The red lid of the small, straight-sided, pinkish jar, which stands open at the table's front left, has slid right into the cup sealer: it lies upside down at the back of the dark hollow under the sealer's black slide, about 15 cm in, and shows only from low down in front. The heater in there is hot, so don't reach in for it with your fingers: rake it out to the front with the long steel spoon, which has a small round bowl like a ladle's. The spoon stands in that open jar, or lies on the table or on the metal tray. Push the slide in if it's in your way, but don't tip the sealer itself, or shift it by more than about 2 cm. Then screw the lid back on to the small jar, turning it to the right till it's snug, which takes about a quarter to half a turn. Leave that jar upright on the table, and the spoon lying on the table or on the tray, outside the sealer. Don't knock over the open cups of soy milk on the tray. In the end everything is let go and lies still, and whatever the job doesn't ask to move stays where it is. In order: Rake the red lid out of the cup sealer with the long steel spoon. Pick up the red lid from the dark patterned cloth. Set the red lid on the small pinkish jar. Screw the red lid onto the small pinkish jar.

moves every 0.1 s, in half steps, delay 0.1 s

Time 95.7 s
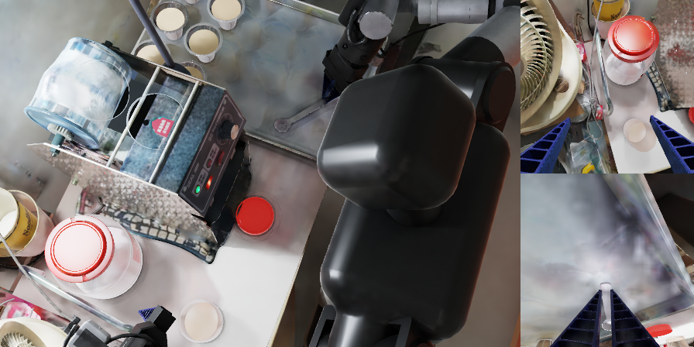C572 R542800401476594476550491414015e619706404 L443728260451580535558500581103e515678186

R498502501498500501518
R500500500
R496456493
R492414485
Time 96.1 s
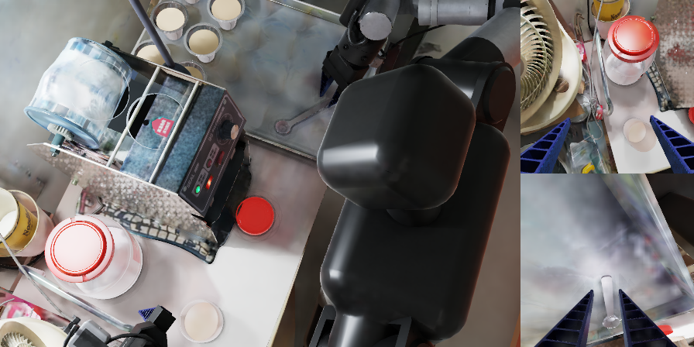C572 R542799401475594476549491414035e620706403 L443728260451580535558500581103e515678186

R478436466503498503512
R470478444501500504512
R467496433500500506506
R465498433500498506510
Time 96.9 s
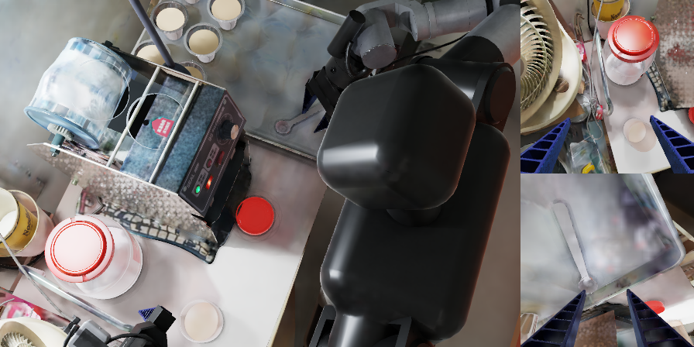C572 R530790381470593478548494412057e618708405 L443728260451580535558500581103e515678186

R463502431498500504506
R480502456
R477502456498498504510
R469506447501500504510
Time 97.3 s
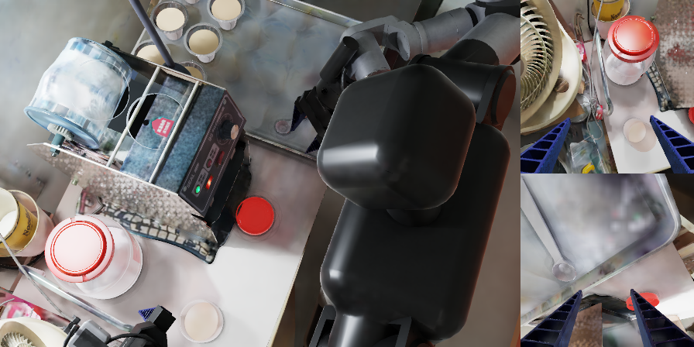C572 R524790370468592478548495412067e613717403 L443728260451580535558500581103e515678186

R463502428497498505506
R479500455
R480502459500500503510
R472504447503502503510
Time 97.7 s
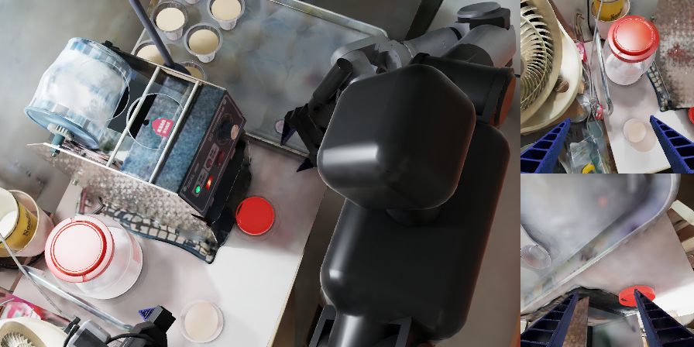C572 R518791360465591478547496412076e609727400 L443728260451580535558500581103e515678186

R465502427497498505505
R477502456
R480504459498500501510
R472506450501502502510
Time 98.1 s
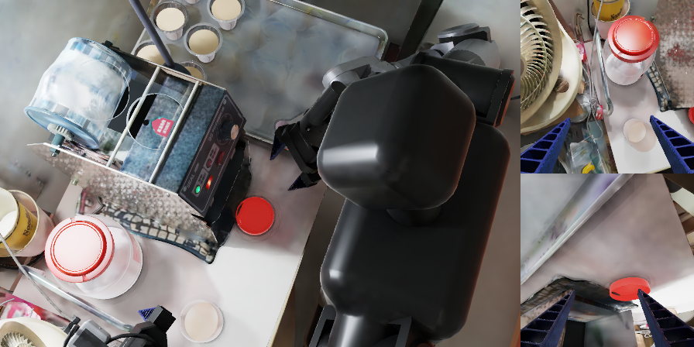C572 R513792350463590478547498412085e603736394 L443728260451580535558500581103e515678186

R469504434498500504506
R480504459
R487504467500498500510
R484506469501500502510
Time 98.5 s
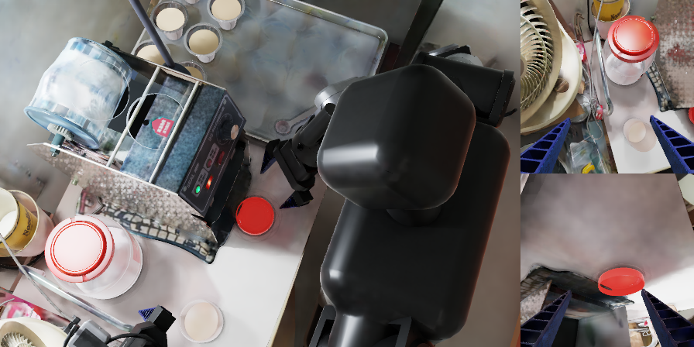C572 R507792341461589478547499412095e597743388 L443728260451580535558500581103e515678186

R484504466498500501506
R489504475
R490504480
R493504483501500502500
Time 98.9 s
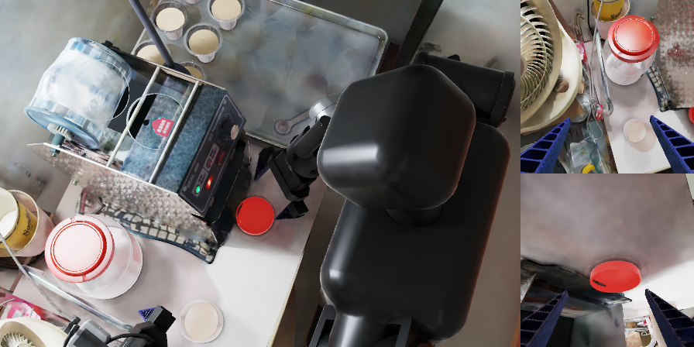C572 R504792335460589478546499411102e593747384 L443728260451580535558500581103e515678186

R495504486
R497502487
R496502490
R495502491
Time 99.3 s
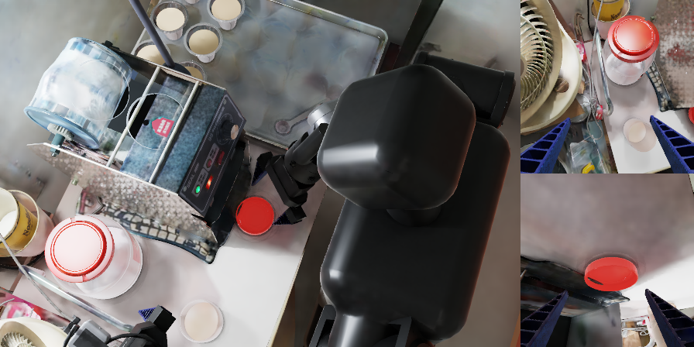C572 R503793333459588478546500411102e591748381 L443728260451580535558500581103e515678186

R496504490
R498504491
R499502496
hold
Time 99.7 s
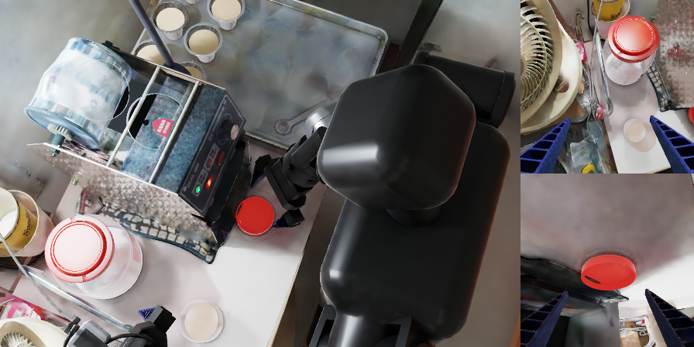C572 R502793331459588478546500411102e590749380 L443728260451580535558500581103e515678186

hold
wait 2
R485516486498498501500
R470530475
R474536480
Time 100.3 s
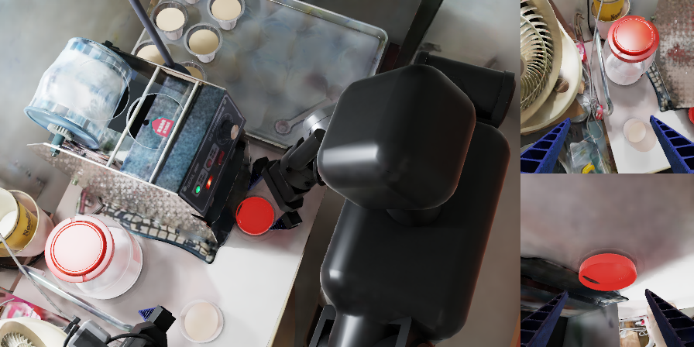C572 R500795330458588478547499411102e589750379 L443728260451580535558500581103e515678186

R485532489
R495532497
R499530498
R502520499502500499493
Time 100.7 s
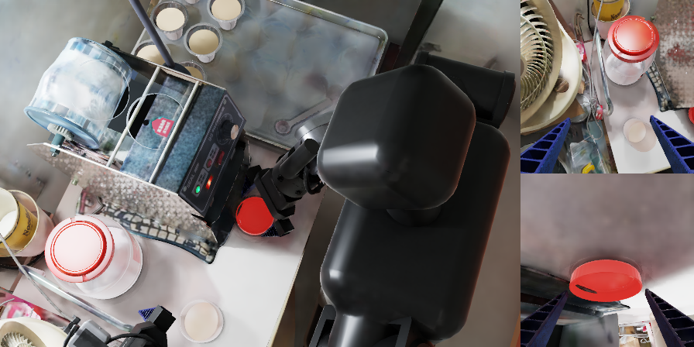C572 R497801328458588477547500412102e587751377 L443728260451580535558500581103e515678186

R504508499502500499493
R502500499500500500486
R500500500500500500486
R500500500500500500486
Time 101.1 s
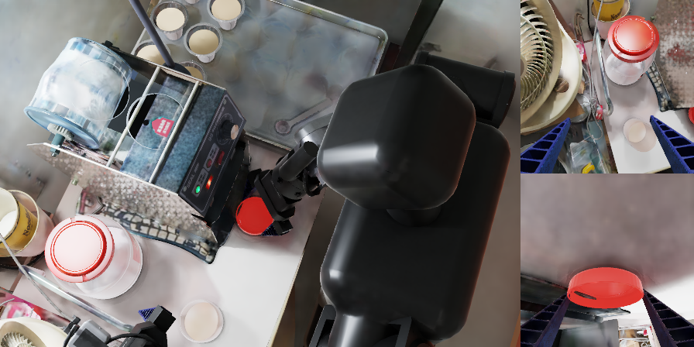C572 R497803328459588478547500412090e587751376 L443728260451580535558500581103e515678186

R500500500500500500486
R500500500500500500493
R500500500500500500493
R515458492500500500493
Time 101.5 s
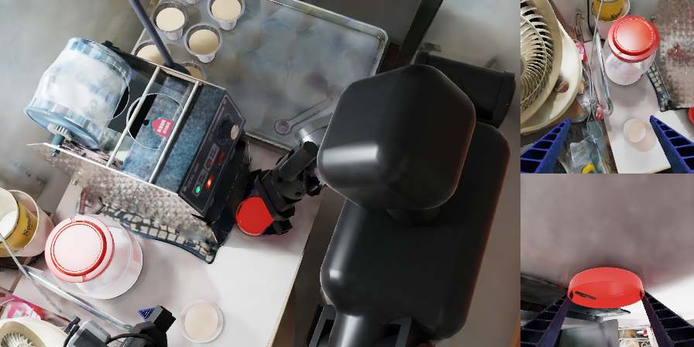C572 R497803328459588478547500412089e587751376 L443728260451580535558500581103e515678186

R529418485
R520428480483502499490
R508462485468504494490
R504482502467506489490
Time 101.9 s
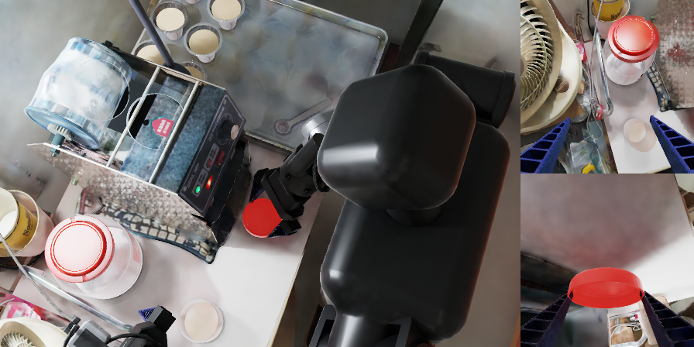C572 R502791324461587471546491412089e588751376 L443728260451580535558500581103e515678186

R503484503467506489490
R504484502467508489490
R503484500468508488490
R503484497468506488490
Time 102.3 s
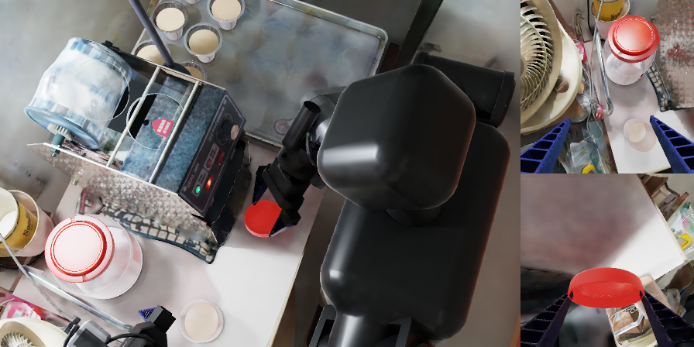C572 R503787322466580450541465416089e591749380 L443728260451580535558500581103e515678186

R503484500467506489490
R504486499465506488490
R504486499467508487490
R503484497467508487490
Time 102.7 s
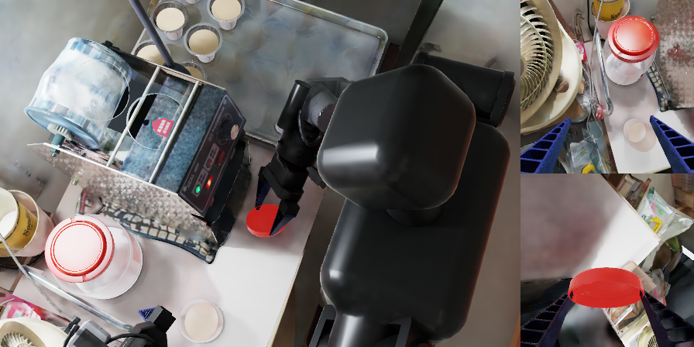C572 R504782320470567432535441427089e593748381 L443728260451580535558500581103e515678186

R505484496465506488490
R503484495465506488490
R503484495465508488490
R503482495465508488490
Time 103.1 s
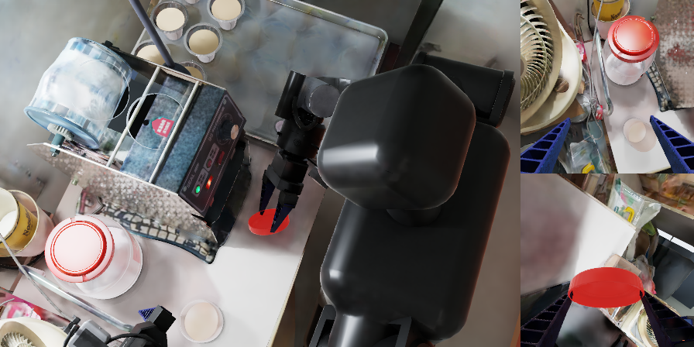C572 R505778319472550418526422443089e594748380 L443728260451580535558500581103e515678186

R505482496465506488490
R503482495465506488490
R503484495465506488490
R505482493465506488490
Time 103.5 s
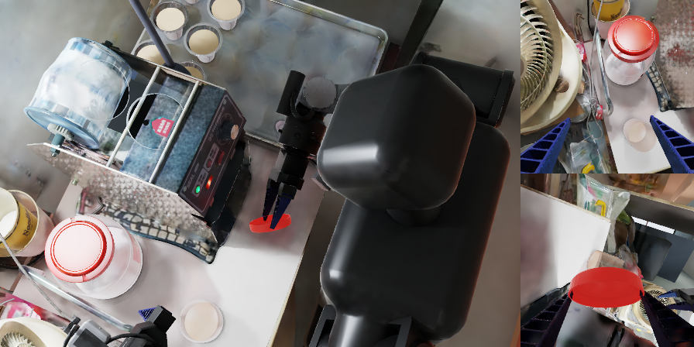C572 R506773317472530409517408465089e595749376 L443728260451580535558500581103e515678186

R505482493465506488490
R505482493465506488490
R505484493464506486490
R505482493464506486490
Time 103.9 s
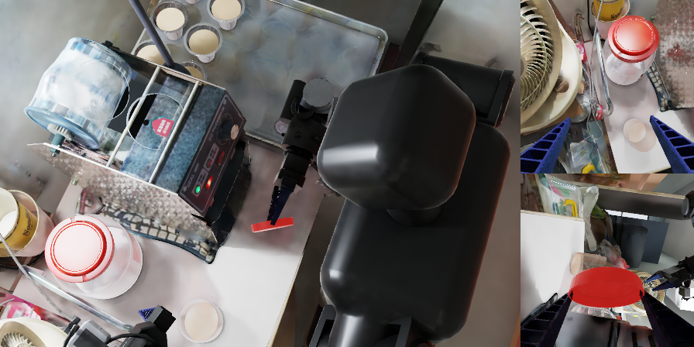C572 R507769315470508405508401489089e595751372 L443728260451580535558500581103e515678186

R505482493465506488490
R505482493465506488490e504502489
R505482493464506486490e505500493
R506496495479502492490
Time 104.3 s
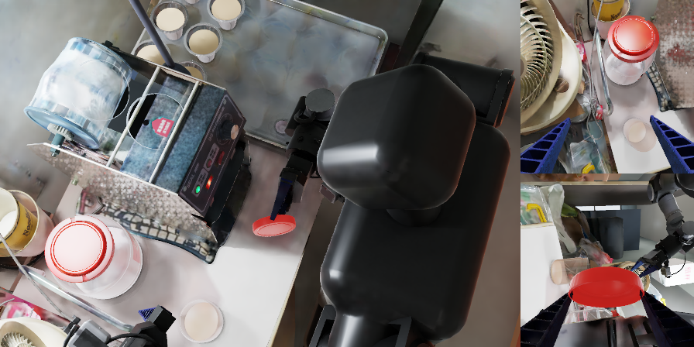C572 R507764314466486407500401515089e596752368 L443728260451580535558500581103e515678186

R503502497
hold
hold
hold
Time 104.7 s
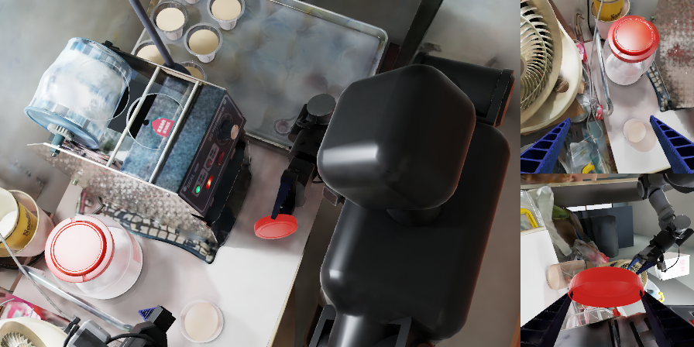C572 R508764313465481408498402521089e596752367 L443728260451580535558500581103e515678186

L504508499502498496500e503504497
L516532494511488485500e512514495
L536562490522476470500e525532489
L559590488531466457500e538546485
L578606495539458444500e549556486
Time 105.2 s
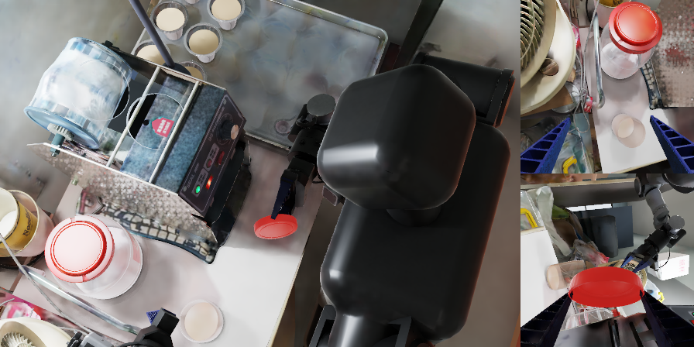C572 R508764313465481408498402521089e596752367 L448737259459583539547482587103e518683185

L599614506547450435500e560566490
L615612524550444427500e571572493
L626600543555440420500e578576503
L629582565558436414500e586576512
